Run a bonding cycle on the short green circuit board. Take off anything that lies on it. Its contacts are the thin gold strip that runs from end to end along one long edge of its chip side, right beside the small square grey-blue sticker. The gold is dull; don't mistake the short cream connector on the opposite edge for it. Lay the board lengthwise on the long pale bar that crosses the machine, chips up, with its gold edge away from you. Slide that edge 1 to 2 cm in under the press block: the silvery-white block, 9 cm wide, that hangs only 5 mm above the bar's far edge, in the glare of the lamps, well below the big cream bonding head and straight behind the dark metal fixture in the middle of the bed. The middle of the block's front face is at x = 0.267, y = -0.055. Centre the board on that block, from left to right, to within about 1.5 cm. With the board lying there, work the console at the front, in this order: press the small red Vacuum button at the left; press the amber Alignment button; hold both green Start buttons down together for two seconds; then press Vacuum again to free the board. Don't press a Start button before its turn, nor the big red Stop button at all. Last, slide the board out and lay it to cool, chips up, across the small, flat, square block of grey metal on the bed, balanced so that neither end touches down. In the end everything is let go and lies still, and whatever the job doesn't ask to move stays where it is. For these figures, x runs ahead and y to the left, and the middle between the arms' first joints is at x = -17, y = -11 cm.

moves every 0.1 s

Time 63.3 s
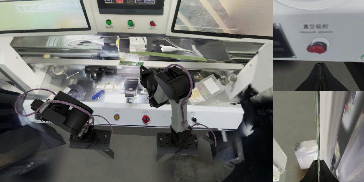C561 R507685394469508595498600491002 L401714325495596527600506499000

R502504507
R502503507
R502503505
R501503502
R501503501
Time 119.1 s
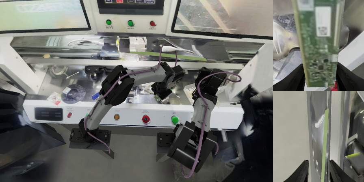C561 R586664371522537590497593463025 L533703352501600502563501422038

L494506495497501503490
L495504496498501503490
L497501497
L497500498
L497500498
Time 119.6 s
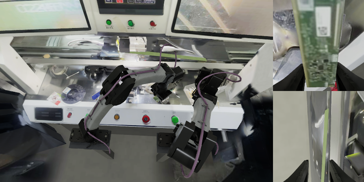C561 R586664371522537590497593463025 L532705352500600501563501422038

L498499498
L498499499
L498499499
L498502498
L498505498
L498506498
L498509498
L500510499
L500509499
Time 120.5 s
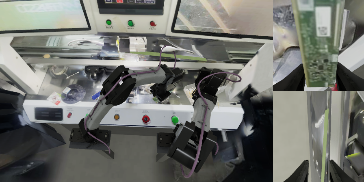C561 R586664371522537590497593463025 L531707351498600500563501422038

L501509500
L501509500
L501509500
L501510499
L501510499
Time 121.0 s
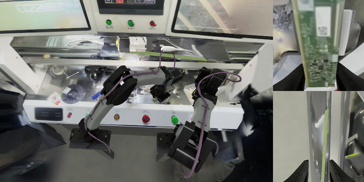C561 R586664371522537590497593463025 L531710351498600500563501422038

L501508500
L501508500
L501509500
L500500500
L500500500500500500490
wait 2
L501500501500500500520
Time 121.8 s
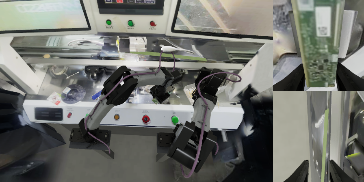C561 R586664371522537590497593463025 L531711351498600500563501422040

L501500501500500500520
L501500501500500500515
hold
hold
hold
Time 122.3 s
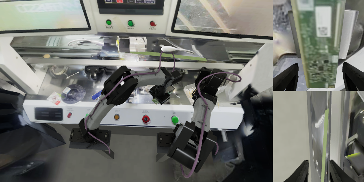C561 R586664371522537590497593463025 L531712351498600500563501422057

L501488500
L502476501
L500463499
L498454497
L493449492
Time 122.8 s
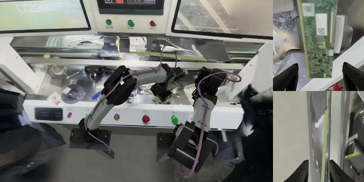C561 R586664371522537590497593463025 L533705352498600500563501422057

L491443488
L490441484
L491442482
L492457484
L493471488
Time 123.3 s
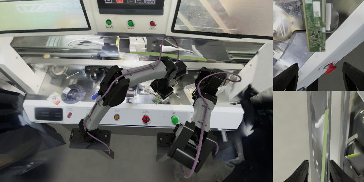C561 R586664371522537590497593463025 L531691349498600500563501422057

L493482492
L495485495
L497485496
L498485496
L498485497
L498485497
L498485497
L498485497
L498485497
L498485497
L498485497
L499485497
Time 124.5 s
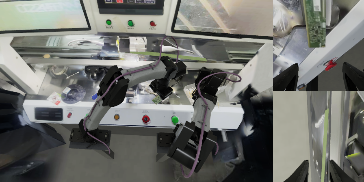C561 R586664371522537590497593463025 L530690348497600499563502422057

L499485497
L499488498
L500492498
L501493498
L501493498
L501493498
L501493498
L501493499
L501494499
L501494500
L501494500
L501494500
L501494500
